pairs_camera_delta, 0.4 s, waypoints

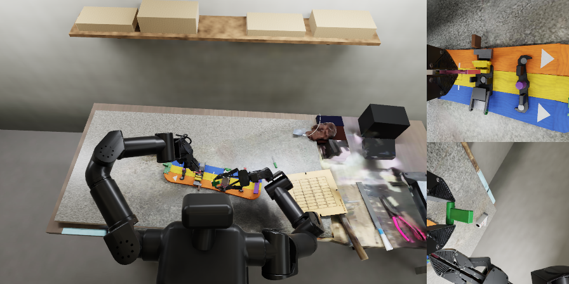R 15 203 1269, -98 20 7, -20 -98 9, 32. L -89 137 1346, 35 54 76, 17 -84 52, 6. Camera 1344, 0 -53 -85

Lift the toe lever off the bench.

R: position x=+0 y=+0 z=+0 rotation rx=-0.1 ry=+0.0 rz=+0.0 grip=-32 | L: position x=+5 y=+8 z=-4 rotation rx=-0.5 ry=+0.9 rz=+2.4 grip=-6
